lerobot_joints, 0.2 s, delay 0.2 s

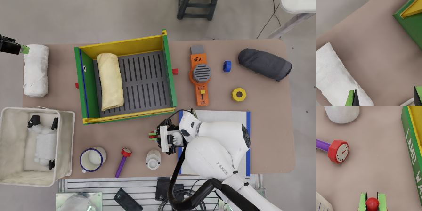R joints -3 -2 41 -139 81 138 -120, 372 22 99, -6 79 -61, 100 7 0, 13. L joints 5 18 4 -77 -18 98 39, 673 427 275, 9 -28 -96, -47 -86 20, 61. Camera 451 -5 845, 6 1 -100, -2 -100 -1
{"right_j1.pos": -3.2, "right_j2.pos": -2.2, "right_j3.pos": 40.7, "right_j4.pos": -138.6, "right_j5.pos": 81.5, "right_j6.pos": 138.3, "right_j7.pos": -119.6, "right_grip.pos": 15, "left_j1.pos": 4.9, "left_j2.pos": 17.9, "left_j3.pos": 3.9, "left_j4.pos": -77.3, "left_j5.pos": -18.0, "left_j6.pos": 97.9, "left_j7.pos": 39.0, "left_grip.pos": 70}

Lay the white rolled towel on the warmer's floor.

{"right_j1.pos": -3.3, "right_j2.pos": -2.2, "right_j3.pos": 40.9, "right_j4.pos": -138.5, "right_j5.pos": 81.4, "right_j6.pos": 138.3, "right_j7.pos": -119.5, "right_grip.pos": 0, "left_j1.pos": 5.1, "left_j2.pos": 18.5, "left_j3.pos": 6.4, "left_j4.pos": -82.5, "left_j5.pos": -15.4, "left_j6.pos": 101.7, "left_j7.pos": 32.2, "left_grip.pos": 83}
